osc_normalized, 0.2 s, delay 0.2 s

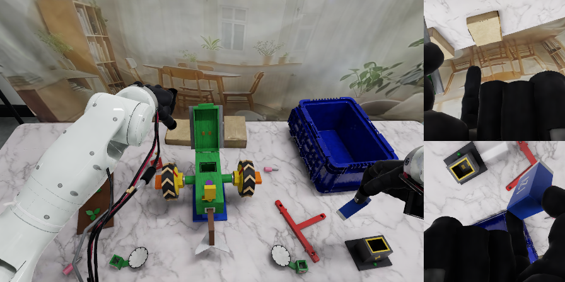R 376 -335 228, -4 60 -80, -52 67 53, 34, tips -19 -134 199, -8 -173 193, -30 -137 94, -13 -136 82, 2 -128 80. L 594 102 251, 6 -32 -95, 97 25 -3, 38, tips -39 142 188, -27 181 184, -29 139 86, -18 136 76, 1 130 70. Camera 86 -10 715, 68 0 -73, -1 -100 0

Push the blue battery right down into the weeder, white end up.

[0.039, 0.048, 0.034, 0.071, 0.015, 0.016, 0.44, 0.000, 0.000, 0.000, 0.000, 0.000, 0.000, 0.000, 0.000, 0.000, 0.000, 0.000, 0.000, 0.000, 0.000, 0.000, -0.035, -0.060, 0.093, -0.057, -0.019, -0.036, 0.12, 0.000, 0.000, 0.000, 0.000, 0.000, 0.000, 0.000, 0.000, 0.000, 0.000, 0.000, 0.000, 0.000, 0.000, 0.000]
